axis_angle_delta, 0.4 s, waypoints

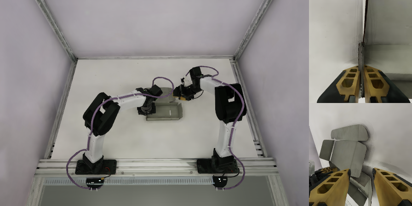R 398 -129 45, 10 59 -80, 3 -80 -59, 46. L 307 55 26, 20 2 -98, 2 -100 -2, 7. Camera -157 11 955, 49 0 -87, -1 -100 0

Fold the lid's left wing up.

right position: 0.5 0.1 -1.8; rotation: -0.83 -0.16 -0.53 2.1; gripper: 4.6
left gripper: 0.6
